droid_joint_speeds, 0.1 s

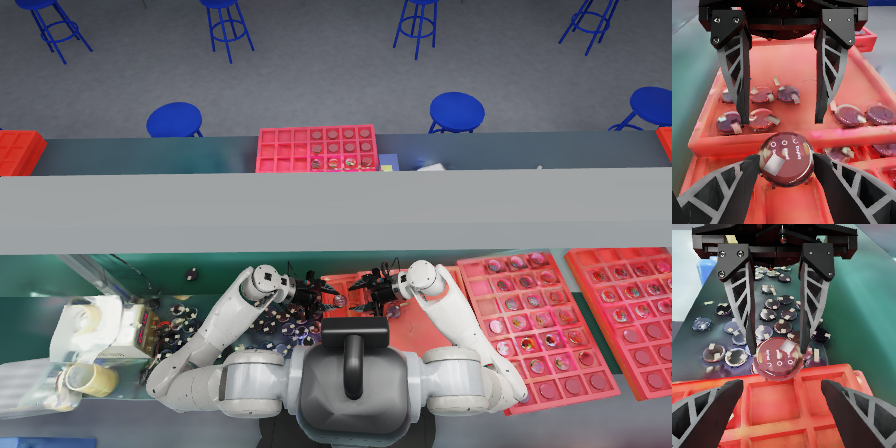R joints -85 -53 71 -119 3 30 71, 297 -14 167, 1 82 -58, 100 0 1, 60. L joints 83 -36 -66 -119 -20 25 -60, 296 42 166, 0 -82 -58, -100 0 -1, 38. Camera -170 23 1340, 53 1 -85, -1 -100 -2

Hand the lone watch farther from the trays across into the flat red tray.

[0.01, 0.00, 0.00, 0.01, -0.01, 0.00, 0.00, 0.28, 0.01, 0.01, -0.01, 0.01, 0.00, -0.01, 0.00, 0.70]
